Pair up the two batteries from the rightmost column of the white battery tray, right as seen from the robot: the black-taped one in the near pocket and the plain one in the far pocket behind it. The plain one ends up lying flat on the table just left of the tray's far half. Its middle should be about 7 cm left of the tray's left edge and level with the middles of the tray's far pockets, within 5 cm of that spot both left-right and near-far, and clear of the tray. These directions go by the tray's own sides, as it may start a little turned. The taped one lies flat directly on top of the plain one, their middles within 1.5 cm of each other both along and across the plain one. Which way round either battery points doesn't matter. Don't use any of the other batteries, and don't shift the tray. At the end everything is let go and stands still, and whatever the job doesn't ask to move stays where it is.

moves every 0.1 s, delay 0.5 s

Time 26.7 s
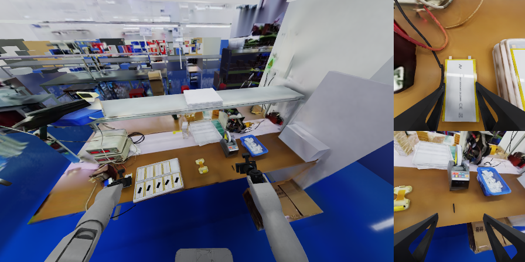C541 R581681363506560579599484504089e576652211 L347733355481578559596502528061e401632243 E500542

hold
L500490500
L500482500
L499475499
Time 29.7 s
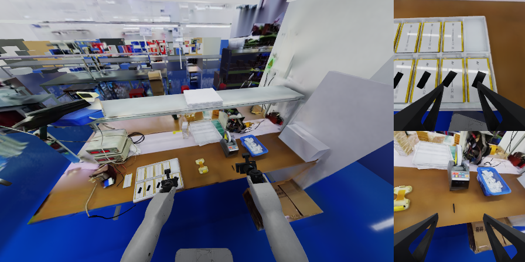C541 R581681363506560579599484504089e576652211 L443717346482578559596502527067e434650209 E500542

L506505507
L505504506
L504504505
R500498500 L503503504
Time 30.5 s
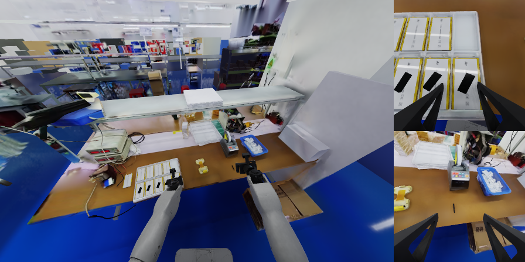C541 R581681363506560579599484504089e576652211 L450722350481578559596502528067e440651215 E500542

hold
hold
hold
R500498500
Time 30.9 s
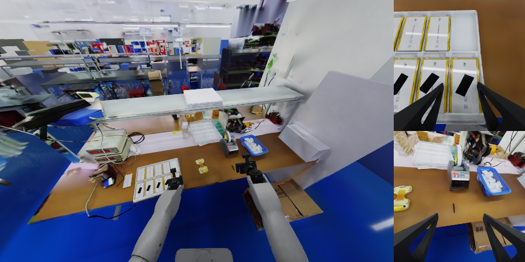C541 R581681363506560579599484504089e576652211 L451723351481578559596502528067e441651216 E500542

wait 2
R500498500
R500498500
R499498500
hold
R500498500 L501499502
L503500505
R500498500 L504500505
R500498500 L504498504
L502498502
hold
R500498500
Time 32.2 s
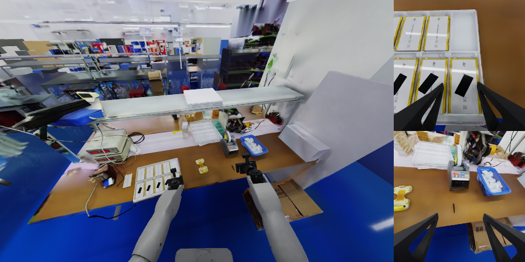C541 R581681363506560579599484504089e576652211 L451724351481578559596502528067e441651216 E500542

hold
R500498500 L499498500
hold
hold
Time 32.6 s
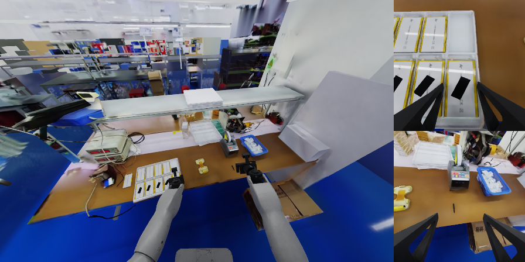C541 R581681363506560579599484504089e576652211 L452724353481578560596502528067e442651218 E500542

R500498500
R500498500
hold
R500498500
hold
hold
L501501500
L501503501
L500505501
L501504502
R500498500 L501502501
L502499501
L501498500
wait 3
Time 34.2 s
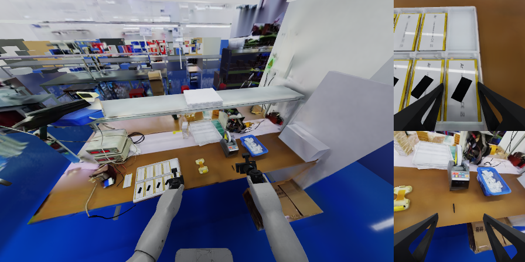C541 R581681363506560579599484504089e576652211 L452726353481578559596502528067e442651219 E500542

hold
hold
R500498500
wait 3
R500498501
L500499500500500500484
R500498500 L500499500500500500484
L500498500500500500492
L500498500499500500492
L500499500499500500492
R500498500 L499494500
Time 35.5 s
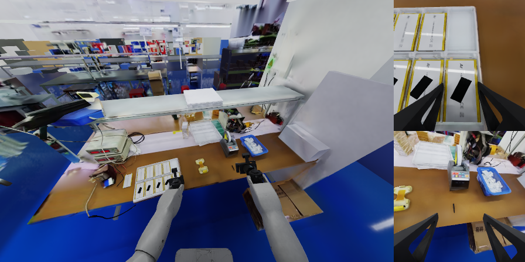C541 R581681363506560579599484504089e576652211 L452726353481578560596502528063e443651219 E500542

L499490500
L499485500
L499480501
R500498500 L499478501
L498480499
L498488499
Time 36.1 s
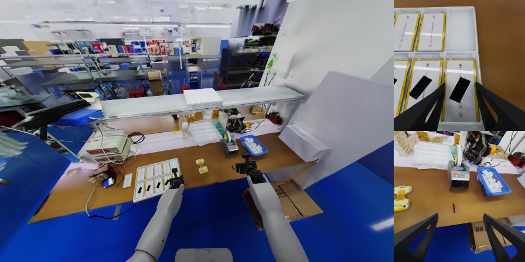C541 R581681363506560579599484504089e576652211 L453726353481578559596502528059e443651219 E500542

L498494500
L497498499
L497498499
L497498499
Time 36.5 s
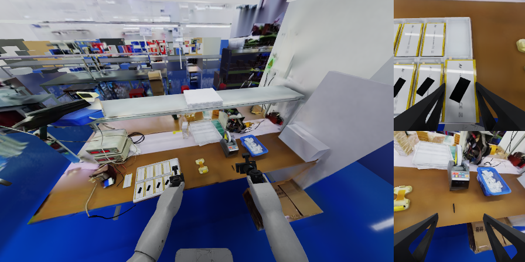C541 R581681363506560579599484504089e576652211 L454719354482578559596502528059e443651218 E500542

L497497500
L498497500
L499497500
L500498500
L500498500
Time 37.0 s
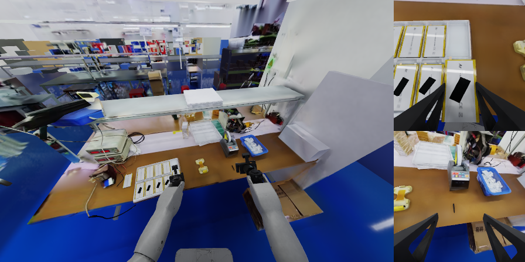C541 R581681363506560579599484504089e576652211 L454717354482578559596501528059e443651218 E500542

hold
hold
hold
hold
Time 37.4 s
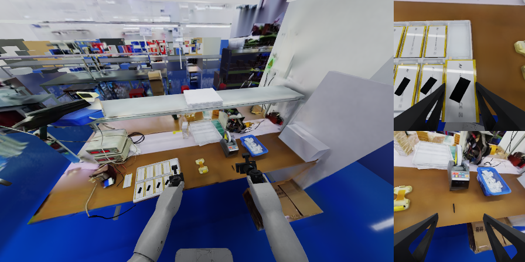C541 R581681363506560579599484504089e576652211 L453717354481578559596502528059e442651217 E500542

L500498500
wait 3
L492498500
R500498500 L484498500
L472498500
L467498500
L462498500
R500498501 L459499500
L452499500
L446500499
L439500498
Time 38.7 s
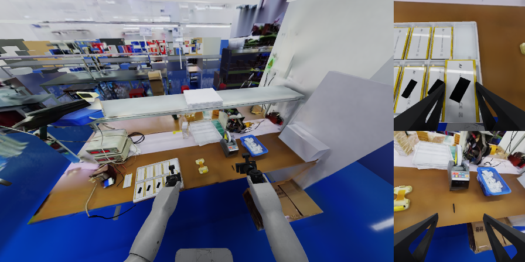C541 R581681363506560579599484504089e576652211 L446717354482578559596501528059e438651217 E500542

L434500498
L431500498
L429499499
L432499499
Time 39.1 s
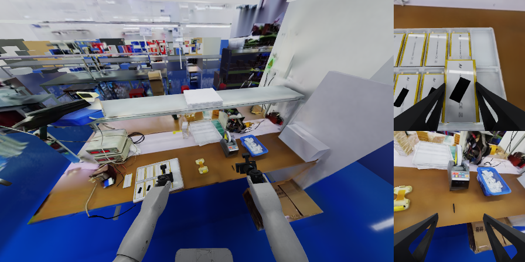C541 R581681363506560579599484504089e576652211 L431716355482578560596501528059e429649217 E500542

L436498500
L444497501
L448496503
L454496503
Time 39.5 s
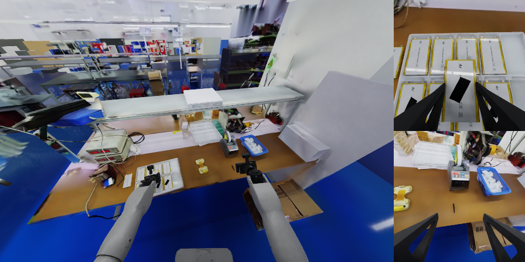C541 R581681363506560579599484504089e576652211 L406717354483579559596501527059e416645217 E500542

L458496502
L465496502
L470496502
L477496502
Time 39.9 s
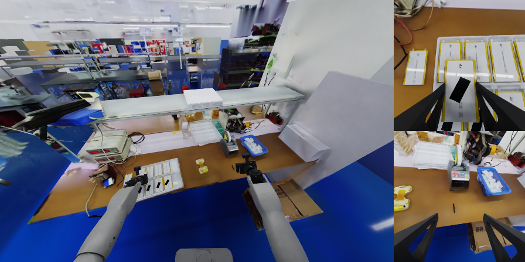C541 R581681363506560579599484504089e576652211 L383719352482579558596502527059e405640219 E500542

L481496503
L489497502
L495497502
L499498501
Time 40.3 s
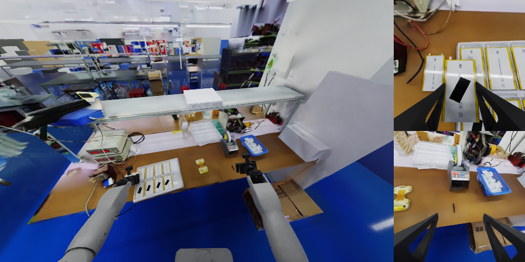C541 R581681363506560579599484504089e576652211 L368718352482579558596502527059e400636221 E500542

L500498501
L500498502
L500498501
L500498501
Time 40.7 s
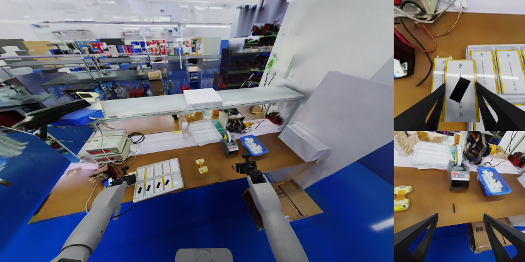C541 R581681363506560579599484504089e576652211 L362718353481579558596502528059e397634223 E500542

hold
hold
hold
hold
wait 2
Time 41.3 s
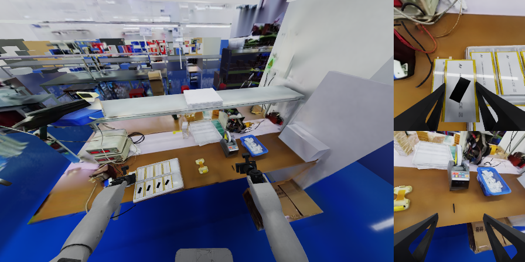C541 R581681363506560579599484504089e576652211 L362718353481579559596502528059e397634224 E500542

L495498501
L490498502
L483498503
L479496504
L476498504
L476501504
L478507504
L482511504
R500498500 L488514503
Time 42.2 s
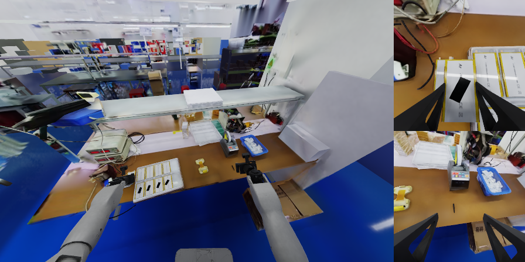C541 R581681363506560579599484504089e576652211 L358719354482579559596501527059e397633226 E500542

L492514503
L499515502
L502514501
L502511501
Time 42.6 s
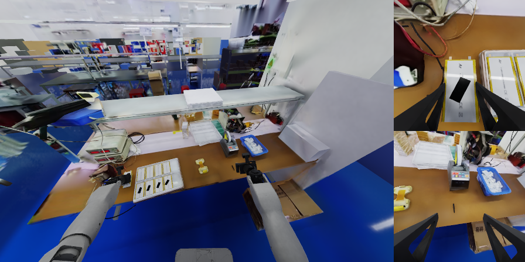C541 R581681363506560579599484504089e576652211 L350721355482579559596502528059e396631231 E500542

L501509501
R500498500 L500505501
L501503501
hold
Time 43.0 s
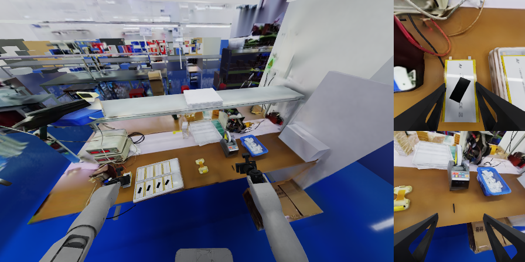C541 R581681363506560579599484504089e576652211 L346728355481579559596502528059e398631238 E500542

R500498500
R500498500
hold
R500498500
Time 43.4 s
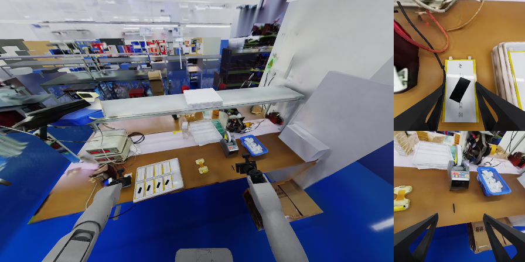C541 R581681363506560579599484504089e576652211 L346732355481579559596502528059e400631241 E500542

R500498500
R500498500
R500498500
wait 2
R500498500
R500498500
R500498500
R500498500 L500499500500500500517
L499499500500500500517
L500498500500500500512
hold
R500498500
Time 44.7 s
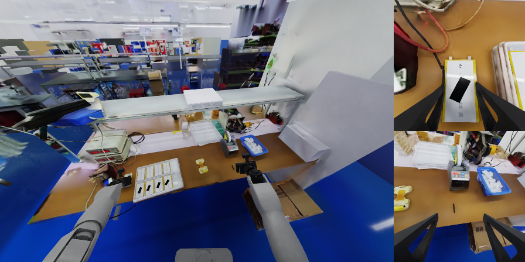C541 R581681363506560579599484504089e576652211 L347732356481579559596502528059e400631242 E500542

hold
hold
L500491500
L500483500
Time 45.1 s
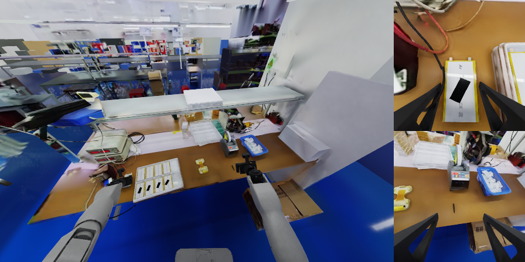C541 R581681363506560579599484504089e576652211 L346732356481578559596502528074e400631242 E500542

L500476498
L494473493
L496471488
R500498500 L500470485
L504476482
L504481480
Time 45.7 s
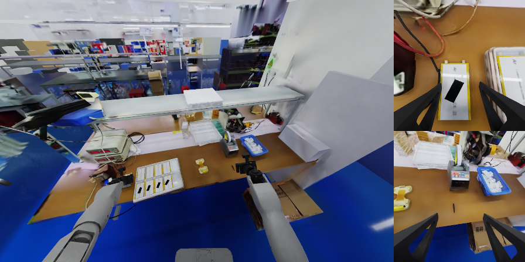C541 R581681363507560579599484504089e576652211 L349728357482578560596501527075e399631239 E500542

L503486482
L503488485
L500492491
L500496496
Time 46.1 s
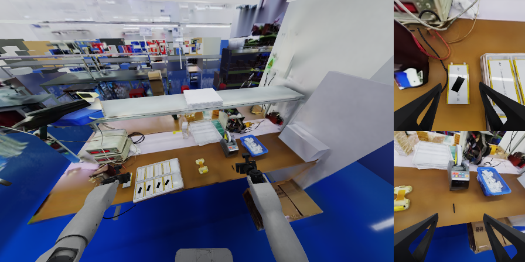C541 R581681363506560579599484504089e576652211 L348716354481578560596501528075e393630228 E500542

L499498498
L499498499
L499497500
L499497500
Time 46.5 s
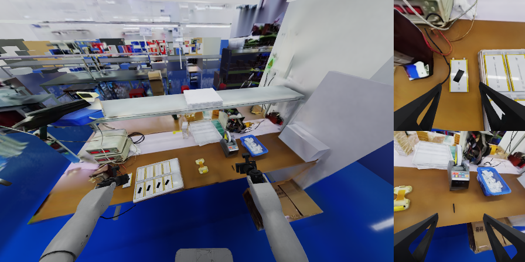C541 R581681363506560579599484504089e576652211 L350711348482578560596502527075e390630219 E500542

L499498500
R500498500 L499498500
hold
hold
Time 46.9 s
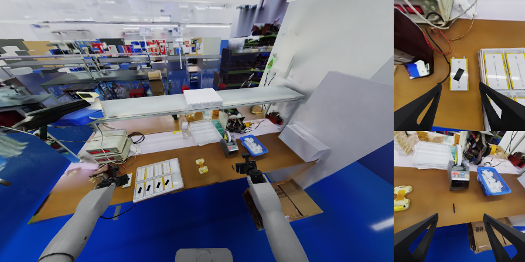C541 R581681363506560579599484504089e576652211 L350711348482578559596502527075e390630218 E500542

hold
hold
hold
R500498500
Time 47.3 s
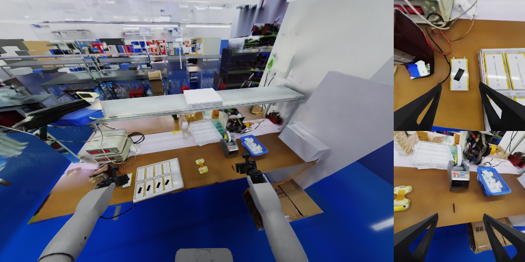C541 R581681363506560579599484504089e576652211 L350711348481578559596502527075e390629218 E500542

L500498500
hold
hold
hold
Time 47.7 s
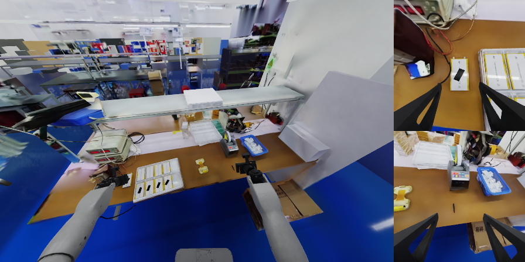C541 R581681363506560579599484504089e576652211 L350711348481578559596502527075e390629218 E500542

hold
hold
hold
hold
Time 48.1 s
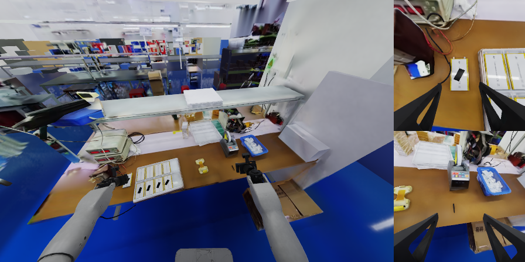C541 R581681363506560579599484504089e576652211 L350711348481578559596502527075e390629218 E500542

done
